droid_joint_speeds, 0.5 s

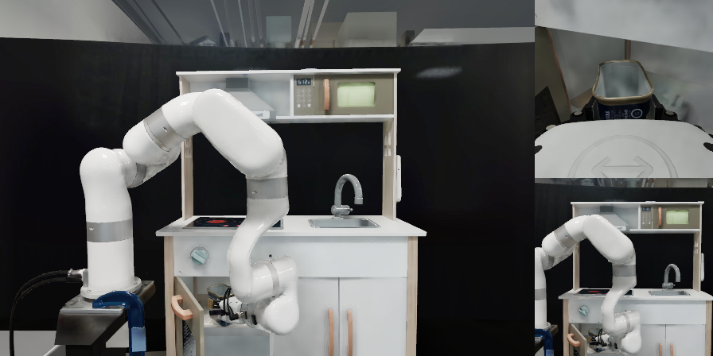R joints -9 59 2 60 48 75 -178, 239 156 68, -53 81 -26, 84 54 1, 55. Camera 374 -762 450, -2 100 -4, 100 2 -1

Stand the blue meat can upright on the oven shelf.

[0.05, -0.02, 0.07, -0.11, 0.10, -0.10, -0.04, 0.54]
